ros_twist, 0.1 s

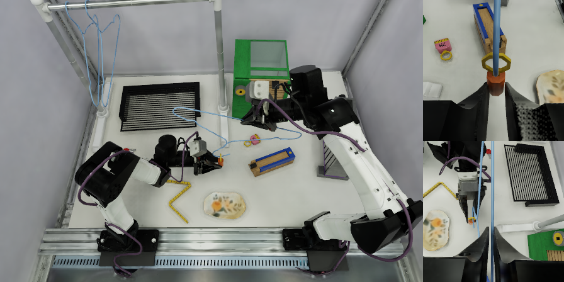R 253 -74 351, 17 91 -39, 97 -8 23, 4. L 246 2 99, 8 -99 -13, -100 -8 3, 20. Camera -174 -13 980, 50 4 -87, 0 -100 -4

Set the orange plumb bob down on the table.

right_twist: {linear: {x: 0.000, y: 0.000, z: 0.000}, angular: {x: 0.00, y: 0.00, z: 0.00}}
right_gripper: {position: 0.000}
left_twist: {linear: {x: 0.006, y: -0.055, z: 0.022}, angular: {x: 0.00, y: 0.00, z: 0.00}}
left_gripper: {position: 0.000}
